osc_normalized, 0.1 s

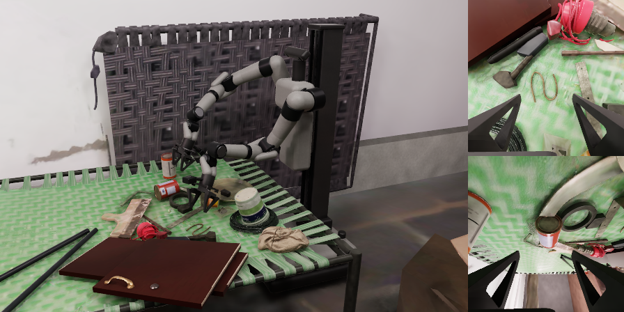R 532 -98 137, 46 9 -89, -18 98 0, 89. L 531 233 81, 44 32 -84, 40 -91 -14, 89. Camera 917 1699 848, -32 -88 -34, -94 34 0

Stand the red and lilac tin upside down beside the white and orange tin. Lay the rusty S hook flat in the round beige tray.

[0.009, 0.008, -0.006, 0.000, 0.000, 0.000, -0.98, 0.003, 0.010, -0.011, -0.014, -0.003, 0.023, -0.99]
